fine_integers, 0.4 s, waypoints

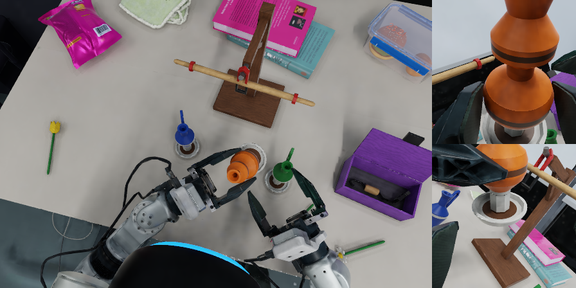R 234 -68 185, 69 70 16, 54 -65 53, 79. L 246 -12 214, 58 -74 34, -66 -67 -33, 46. Camera 88 -9 693, 36 9 -93, 25 -97 0
23380,-6766,18528,-15016,-12167,-22554,7912,24564,-1192,21445,12849,-9414,21815,4575

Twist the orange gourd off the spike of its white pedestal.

22781,-5817,17862,-14824,-12634,-22194,7997,24563,-1196,21456,12844,-9416,21814,3204
